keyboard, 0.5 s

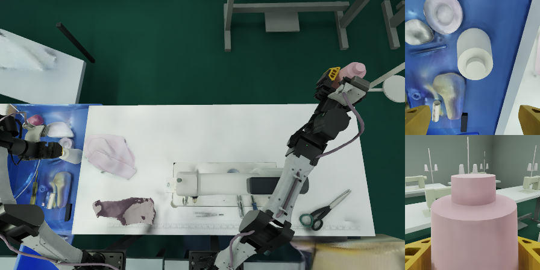R 395 570 295, 53 -12 84, 85 0 -53, 60. L -630 835 118, 2 100 -1, 100 -2 9, 73. Camera 928, -3 98 22, 100 3 0

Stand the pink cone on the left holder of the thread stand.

R> r1 z34
